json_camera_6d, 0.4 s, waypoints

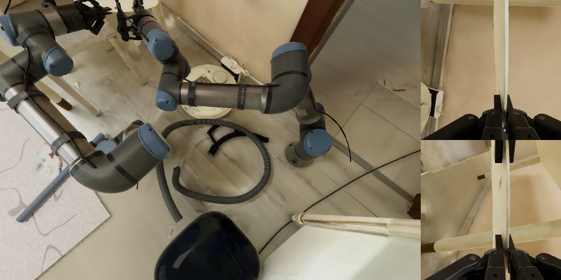R -288 -503 738, -46 -71 52, 11 -63 -77, 5. L -379 -478 705, 58 -58 57, 11 -64 -76, 4. Camera 1038, -1 -34 -94
{"right": {"position": [-0.288, -0.503, 0.738], "rotation": [-0.879, 0.301, -0.370, 0.108, -0.632, -0.768], "gripper": 0.005}, "left": {"position": [-0.379, -0.478, 0.705], "rotation": [-0.805, -0.506, 0.309, 0.110, -0.641, -0.760], "gripper": 0.004}}

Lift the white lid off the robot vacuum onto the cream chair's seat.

{"right": {"position": [-0.319, -0.525, 0.734], "rotation": [-0.810, 0.438, -0.390, 0.062, -0.598, -0.799], "gripper": 0.000}, "left": {"position": [-0.403, -0.486, 0.697], "rotation": [-0.880, -0.408, 0.242, 0.062, -0.605, -0.794], "gripper": 0.000}}
